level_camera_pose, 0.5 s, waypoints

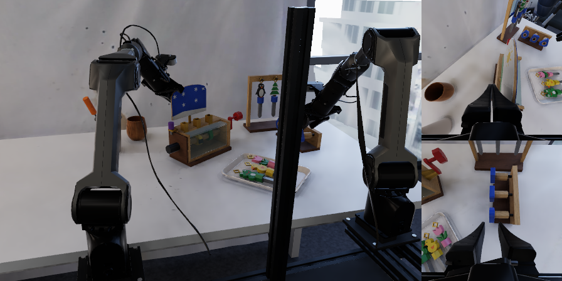R 326 419 1110, -27 85 45, 93 10 36, 27. L -121 334 1116, 41 77 49, 78 -3 -62, 0. Camera 528, 0 40 92, 100 0 0
R581605528473585545593510536027 L470584529541577549578497438000

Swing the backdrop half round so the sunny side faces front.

L470579530541574553579500439000
